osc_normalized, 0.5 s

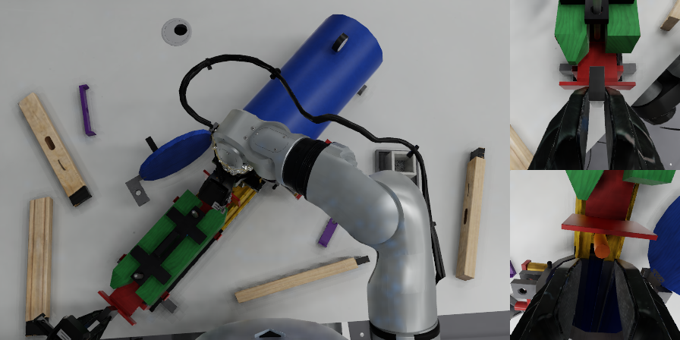R 281 38 131, -4 10 -99, 58 81 6, 26. L 74 241 116, 51 -48 -71, -68 -73 0, 10. Camera 123 12 839, 23 -1 -97, -4 -100 0

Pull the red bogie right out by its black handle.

[-0.079, -0.008, 0.098, 0.382, 0.335, -0.193, 0.27, 0.061, -0.058, -0.004, 0.006, 0.005, 0.016, 0.91]
